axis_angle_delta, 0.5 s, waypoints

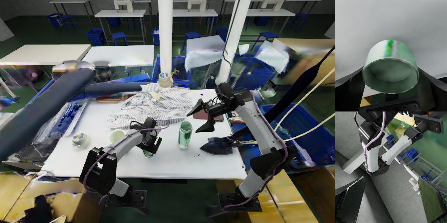R 257 -40 348, -8 86 -51, -46 -48 -75, 87. L 247 200 67, 23 -11 -97, -40 -92 1, 77. Camera -125 64 853, 66 3 -75, 3 -100 -1

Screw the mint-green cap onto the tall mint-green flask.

right rotation: 0.87 0.30 0.39 0.1
left position: 1.6 -10.3 12.3; rotation: -0.73 -0.50 0.46 49.0; gripper: 3.6
